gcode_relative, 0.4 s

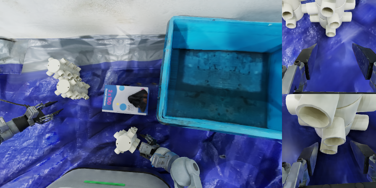R 163 -101 10, 24 67 -70, 94 -34 0, 53. L 335 317 85, 51 -54 -67, -73 -69 0, 53. Camera 305 -199 791, 13 11 -99, 2 -99 -11

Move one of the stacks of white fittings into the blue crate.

T1 G91 G1 X13.0 Y-3.7 Z0.5 A0.0 B0.0 C0.0 S53.2
T2 G91 G1 X0.0 Y0.0 Z0.0 A0.0 B0.0 C0.0 S53.0
